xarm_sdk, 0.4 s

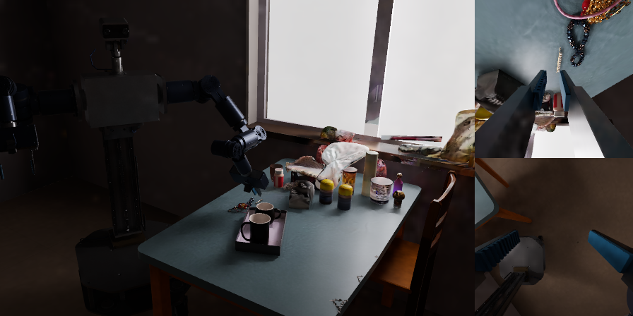R 379 -419 318, 28 2 -96, -2 -100 -3, 92. L 390 514 64, -27 49 -83, -87 -50 -1, 18. Base. Camera 1915 -300 862, -85 40 -34, 42 91 0
right.set_servo_cartesian([379.5, -419.4, 317.8, -178.2, -16.2, -1.6])
right.set_gripper_position(846)
left.set_servo_cartesian([390.4, 513.6, 63.9, -179.1, 34.1, -59.5])
left.set_gripper_position(164)
base.move(0.0, 0.0, 0.0)

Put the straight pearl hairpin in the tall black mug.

right.set_servo_cartesian([379.5, -419.5, 317.5, -178.1, -16.3, -1.6])
left.set_servo_cartesian([377.6, 517.5, 59.6, -180.0, 34.7, -60.9])
left.set_gripper_position(152)
base.move(0.0, 0.0, 0.2)
